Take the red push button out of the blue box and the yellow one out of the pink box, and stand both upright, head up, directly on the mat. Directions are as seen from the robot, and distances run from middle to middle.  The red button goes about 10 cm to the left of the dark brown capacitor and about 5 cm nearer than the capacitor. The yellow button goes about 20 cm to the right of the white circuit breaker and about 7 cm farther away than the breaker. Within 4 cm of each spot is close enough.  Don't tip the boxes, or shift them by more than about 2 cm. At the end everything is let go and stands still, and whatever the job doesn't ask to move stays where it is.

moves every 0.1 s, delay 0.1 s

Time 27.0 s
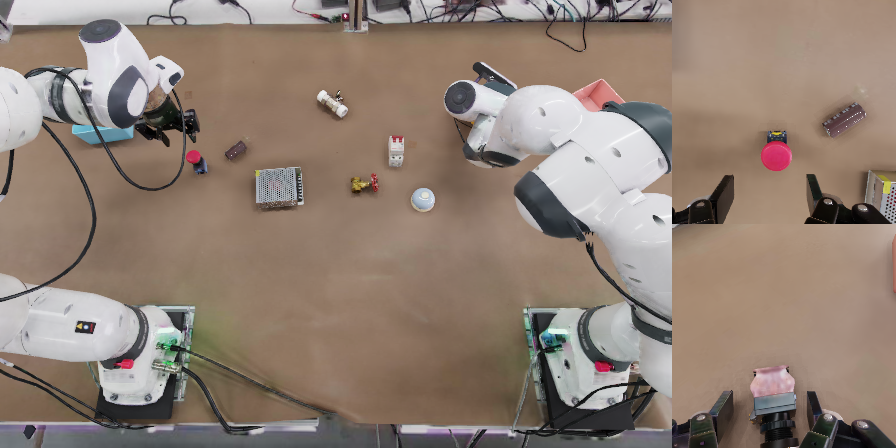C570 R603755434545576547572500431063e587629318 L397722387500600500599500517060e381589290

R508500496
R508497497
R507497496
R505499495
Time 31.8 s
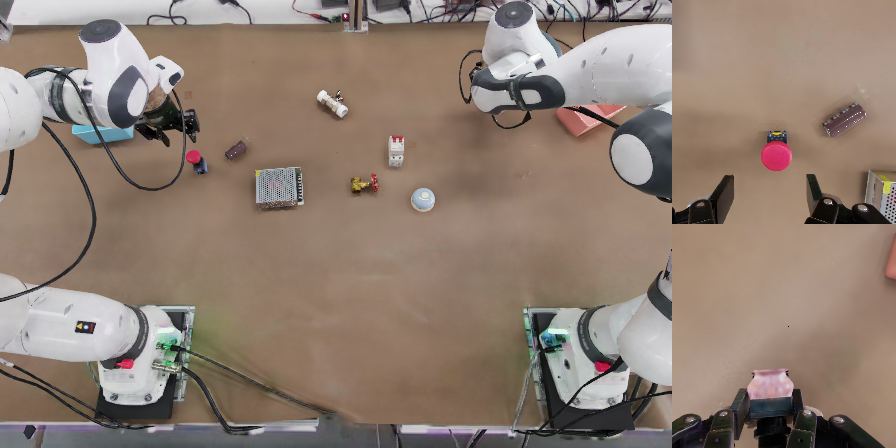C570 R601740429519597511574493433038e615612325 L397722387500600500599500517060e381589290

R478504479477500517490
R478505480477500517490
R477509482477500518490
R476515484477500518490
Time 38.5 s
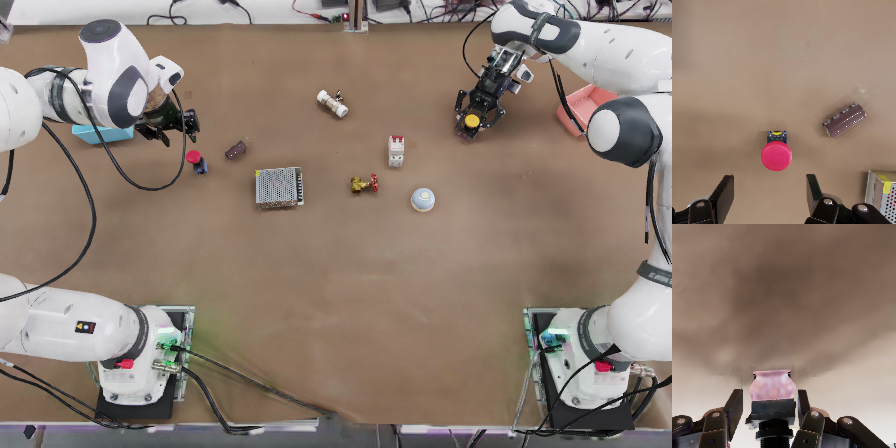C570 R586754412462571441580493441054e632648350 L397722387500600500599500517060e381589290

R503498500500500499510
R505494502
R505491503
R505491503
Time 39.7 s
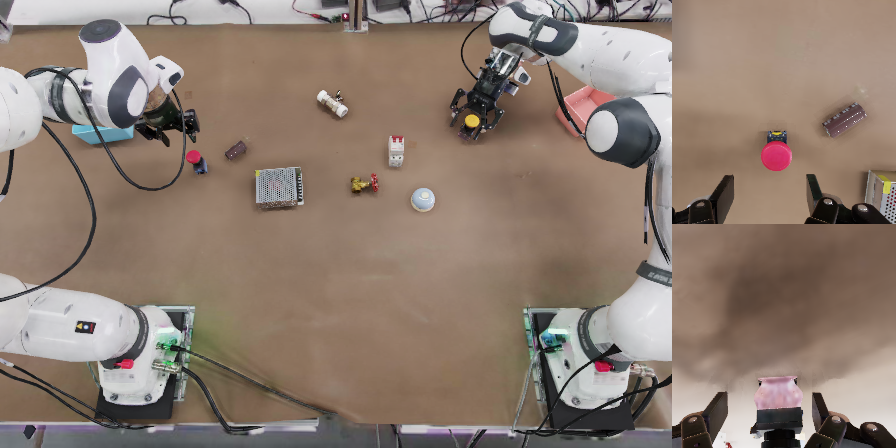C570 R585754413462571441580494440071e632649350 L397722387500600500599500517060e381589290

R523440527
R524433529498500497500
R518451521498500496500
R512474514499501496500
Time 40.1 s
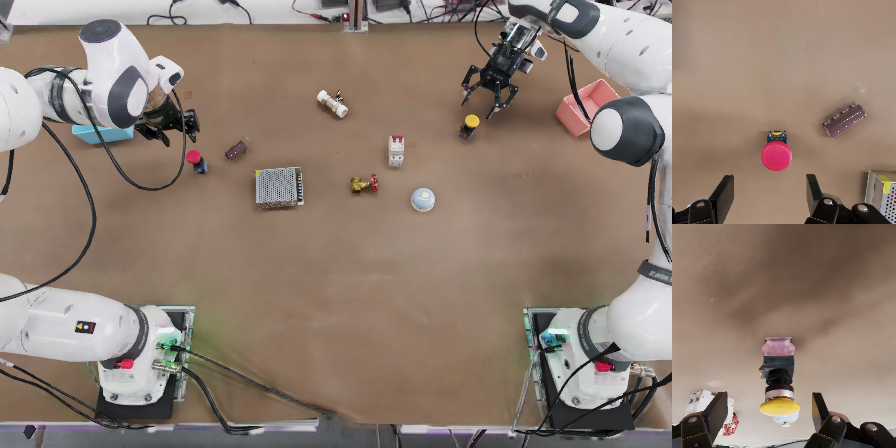C570 R590737420461570441581496441071e634650350 L397722387500600500599500517060e381589290

R507497507499501496500
R505507502498501496500
R504507500497501496500
R504504501498501496500
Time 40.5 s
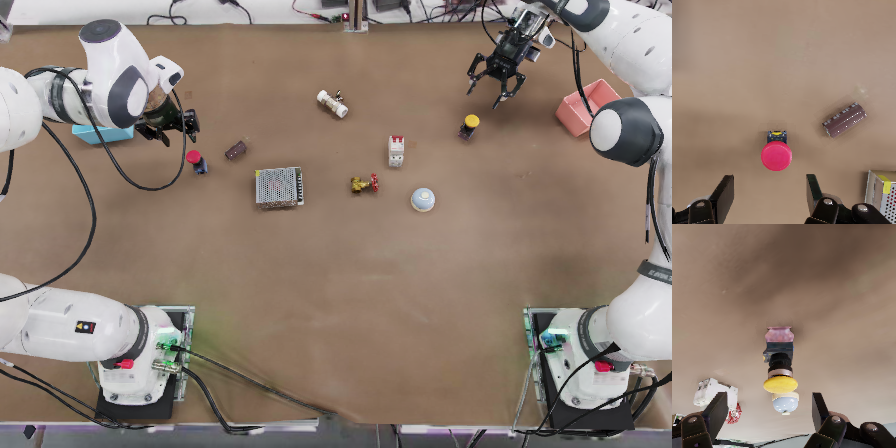C570 R592733422461571441581496441071e635651351 L397722387500600500599500517060e381589290

R504500502498501496500
R504498501498501496500
R504497501498501495500
R504497501498501495500
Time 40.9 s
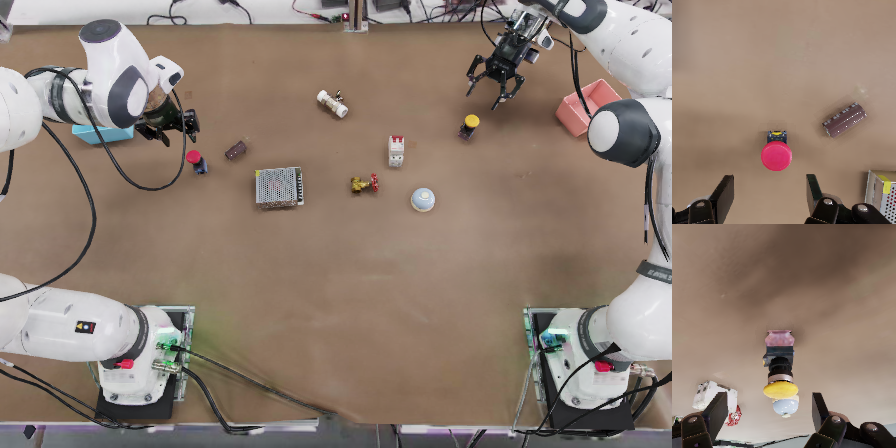C570 R592734422461571441581496441071e635652351 L397722387500600500599500517060e381589290

R504498501498501495500
R504498500498500496500
R504499500498500496500
R504499500498500496500
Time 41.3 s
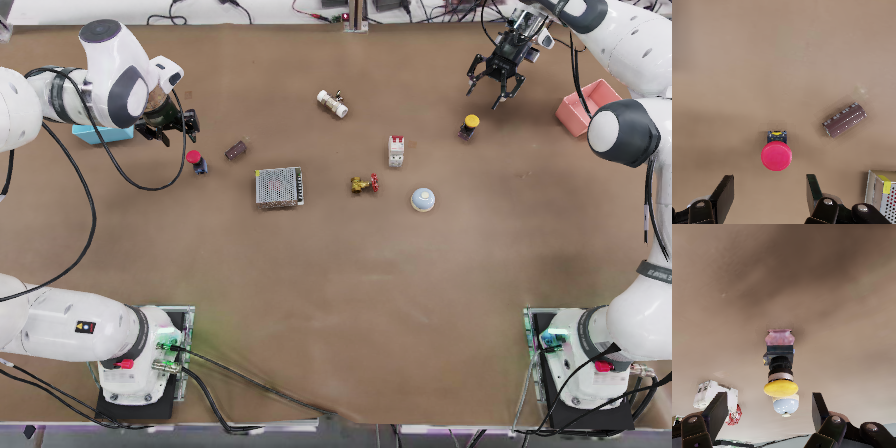C570 R592733422461571441581496441071e635653351 L397722387500600500599500517060e381589290

R504500500498501496500
R504499500498501496500
R504499500498501496500
R504499500499501496500
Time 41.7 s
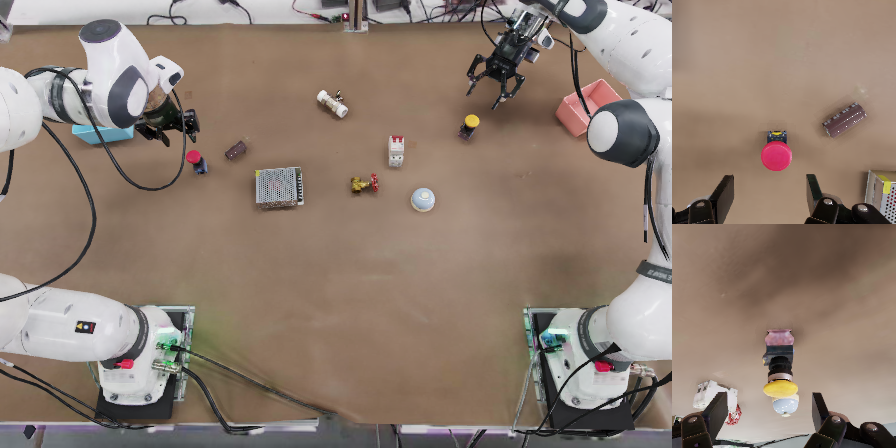C570 R592733422461570441581496441071e635653351 L397722387500600500599500517060e381589290

R504499500499501496500
R504499500498501496500e498507501
R504499500499501496500e498507501
R504499500499501496500
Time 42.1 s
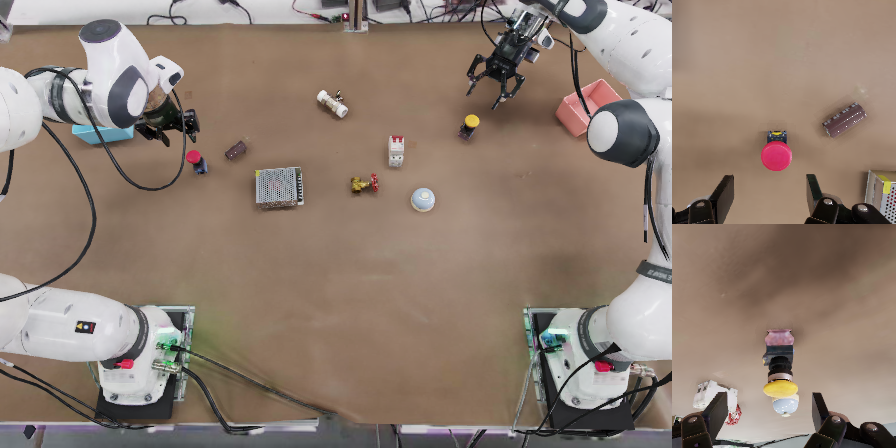C570 R592733422461570441581496441071e635653351 L397722387500600500599500517060e381589290

R504499500498501496500e498507501
R504499500499501496500e498507501
R504499500499501496500
R504499500499501496500e498507501
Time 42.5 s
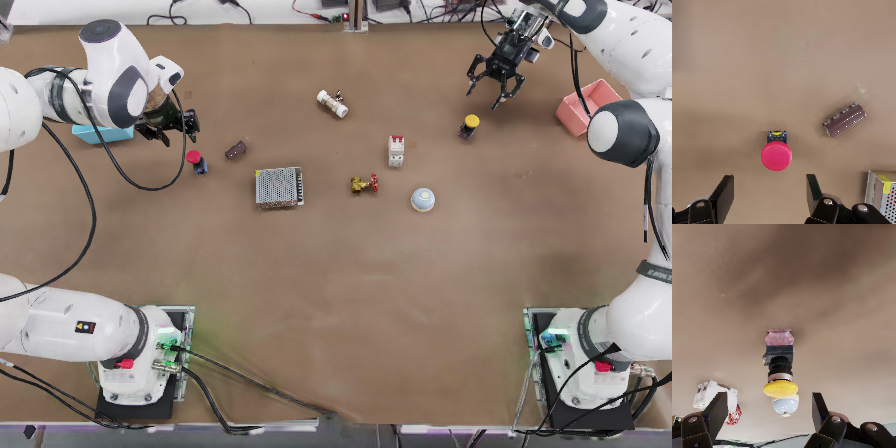C570 R592733422461570441581496441071e635653351 L397722387500600500599500517060e381589290

R504499500499501496500e498507501
R504499500499501496500e498507501
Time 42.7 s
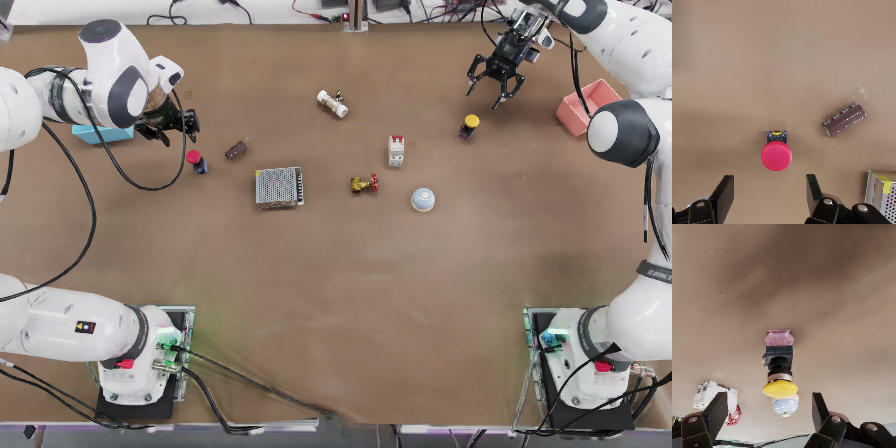C570 R592733422461570441581496441071e635653351 L397722387500600500599500517060e381589290

done
